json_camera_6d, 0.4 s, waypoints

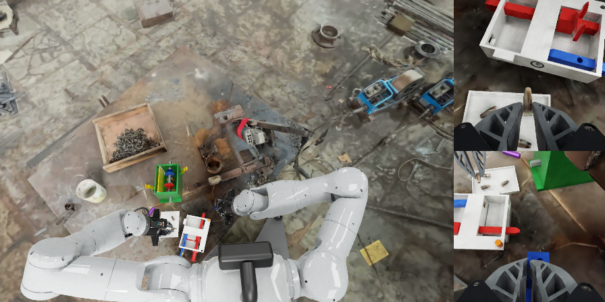R -33 251 1068, -53 25 81, 19 -90 40, 5. L -255 353 1107, 50 33 80, 7 91 -42, 9. Camera 1213, -1 -41 -91
{"right": {"position": [-0.033, 0.251, 1.068], "rotation": [-0.828, -0.367, -0.424, 0.193, -0.896, 0.399], "gripper": 0.005}, "left": {"position": [-0.255, 0.353, 1.107], "rotation": [0.864, -0.262, -0.429, 0.067, 0.906, -0.419], "gripper": 0.009}}

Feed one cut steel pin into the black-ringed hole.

{"right": {"position": [-0.033, 0.251, 1.068], "rotation": [-0.833, -0.366, -0.415, 0.191, -0.894, 0.406], "gripper": 0.000}, "left": {"position": [-0.235, 0.358, 1.109], "rotation": [0.850, -0.057, -0.523, -0.188, 0.896, -0.403], "gripper": 0.000}}
